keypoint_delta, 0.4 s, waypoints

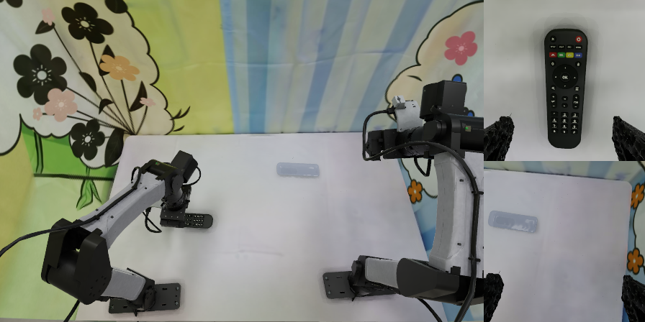R 346 579 386, -2 87 49, 100 -2 6, 94. L -211 811 304, -6 100 0, 7 0 100, 81. Camera 898, -2 86 52, 100 3 0

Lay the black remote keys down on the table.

R500500500 L496536499500500495500500505
